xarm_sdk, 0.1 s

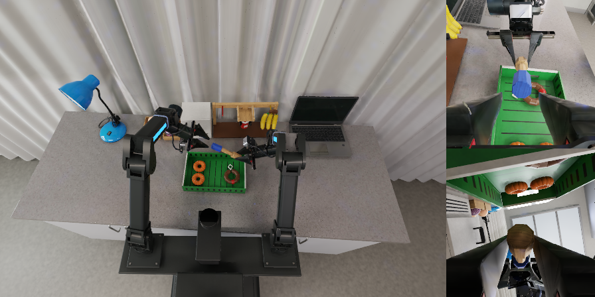R 391 -109 123, -2 93 -37, -98 4 18, 28. L 415 30 211, -13 -84 -53, -98 5 17, 46. Camera -133 -39 1094, 50 0 -86, 0 -100 0
right.set_servo_cartesian([391.1, -109.0, 122.7, 154.3, 65.8, -116.3])
right.set_gripper_position(287)
left.set_servo_cartesian([415.4, 29.6, 211.2, 162.8, -56.1, -78.6])
left.set_gripper_position(470)

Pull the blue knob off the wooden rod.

right.set_servo_cartesian([391.2, -108.9, 122.7, 154.4, 65.8, -116.2])
right.set_gripper_position(0)
left.set_servo_cartesian([412.5, 21.7, 204.9, 162.3, -55.8, -78.2])
